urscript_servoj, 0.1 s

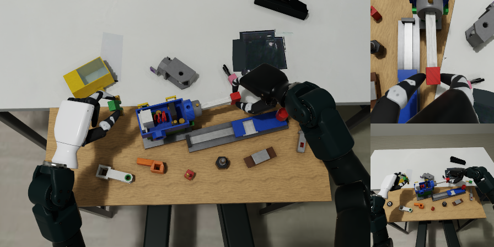R joints -52 -29 25 12 -35 7 49, 521 -80 118, -7 49 -87, 97 24 6, 16, tips 7 76 187, 23 116 185, 7 87 132, -14 98 127, -34 112 121. L joints -22 13 16 -27 43 5 -38, 469 197 203, 52 -79 -32, 82 36 46, 22, tips 11 103 181, 1 134 195, 15 94 146, 37 102 140, 57 114 131. Camera 180 39 1017, 29 0 -96, 1 -100 0
servoj([-0.9095, -0.5063, 0.4366, 0.2152, -0.6078, 0.1176, 0.8567]) # right
rq_move(213) # right
set_thumb([0.007, 0.076, 0.187]) # right
set_index([0.023, 0.116, 0.185]) # right
set_middle([0.007, 0.087, 0.132]) # right
set_ring([-0.014, 0.098, 0.127]) # right
set_little([-0.034, 0.112, 0.121]) # right
servoj([-0.3899, 0.2193, 0.2792, -0.4633, 0.7581, 0.0928, -0.6684]) # left
rq_move(198) # left
set_thumb([0.011, 0.103, 0.181]) # left
set_index([0.001, 0.134, 0.195]) # left
set_middle([0.015, 0.094, 0.146]) # left
set_ring([0.037, 0.102, 0.140]) # left
set_little([0.057, 0.114, 0.131]) # left

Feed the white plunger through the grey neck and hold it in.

servoj([-0.9050, -0.4895, 0.4279, 0.2093, -0.5785, 0.0961, 0.8568]) # right
rq_move(255) # right
set_index([0.023, 0.116, 0.184]) # right
rq_move(255) # left
